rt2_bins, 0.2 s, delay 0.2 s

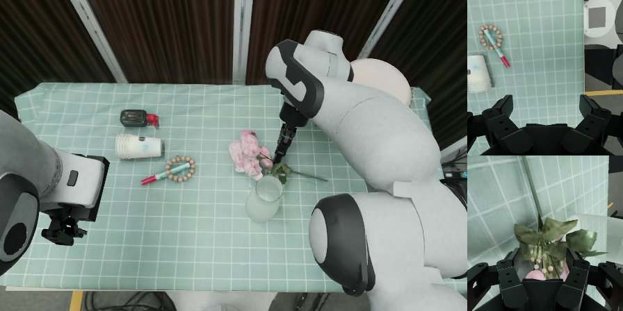R 550 -128 58, -64 21 -74, -71 18 68, 58. L 327 248 295, -3 -1 -100, -100 1 3, 85. Camera 227 -22 896, 35 2 -94, 8 -100 1

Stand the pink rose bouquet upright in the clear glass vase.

0 125 129 124 128 127 128 81 128 128 128 128 128 128 0
